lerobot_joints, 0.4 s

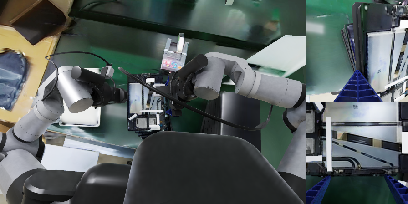R joints -78 -53 71 -110 -88 62 -114, 325 -13 182, -5 43 -90, 99 12 0, 103. L joints -23 54 -14 -130 68 90 34, 310 157 183, 19 -36 -91, 5 -93 37, 0. Camera 134 27 895, 24 2 -97, 7 -100 0
{"right_j1.pos": -77.9, "right_j2.pos": -52.8, "right_j3.pos": 70.8, "right_j4.pos": -110.0, "right_j5.pos": -88.0, "right_j6.pos": 62.5, "right_j7.pos": -113.8, "right_grip.pos": 100, "left_j1.pos": -22.7, "left_j2.pos": 54.0, "left_j3.pos": -14.1, "left_j4.pos": -129.7, "left_j5.pos": 67.7, "left_j6.pos": 89.7, "left_j7.pos": 33.9, "left_grip.pos": 0}

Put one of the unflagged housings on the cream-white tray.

{"right_j1.pos": -78.8, "right_j2.pos": -49.6, "right_j3.pos": 68.3, "right_j4.pos": -108.9, "right_j5.pos": -89.3, "right_j6.pos": 59.9, "right_j7.pos": -112.6, "right_grip.pos": 100, "left_j1.pos": -20.8, "left_j2.pos": 56.8, "left_j3.pos": -8.4, "left_j4.pos": -128.2, "left_j5.pos": 73.9, "left_j6.pos": 89.1, "left_j7.pos": 38.6, "left_grip.pos": 0}
